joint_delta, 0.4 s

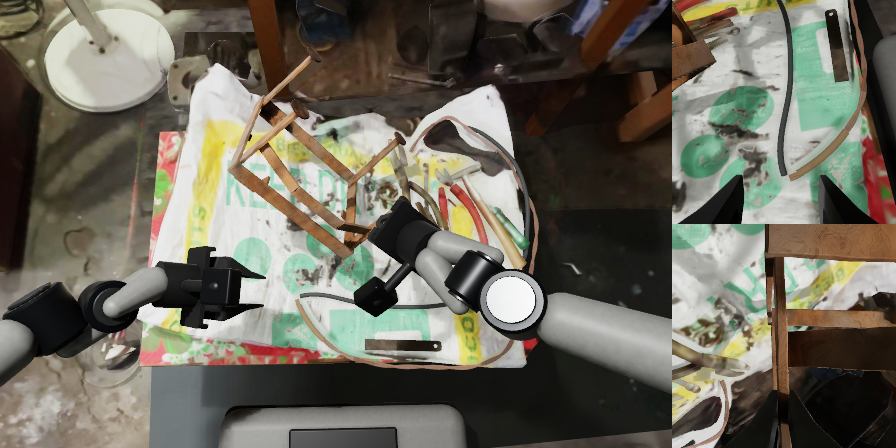R joints -47 56 -79 -118 -56 17 -28, 435 -61 191, 58 35 -73, 33 72 61, 4. L joints -23 76 -51 -115 14 -18 -40, 341 122 179, 6 -80 -60, -98 8 -21, 34. Camera 183 13 833, 37 -1 -93, -2 -100 0

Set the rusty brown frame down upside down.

R485467474544402517475496 L449526455405493670513501
